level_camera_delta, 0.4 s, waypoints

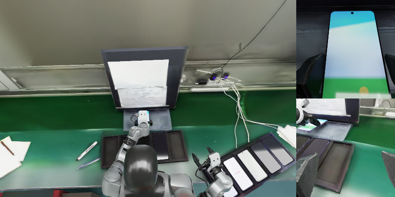R 253 915 284, -40 26 88, 91 7 40, 80. L -44 1034 518, -3 71 70, 100 2 3, 75. Camera 1086, -1 83 56, 100 2 0

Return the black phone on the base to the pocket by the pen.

L388487392512496499459
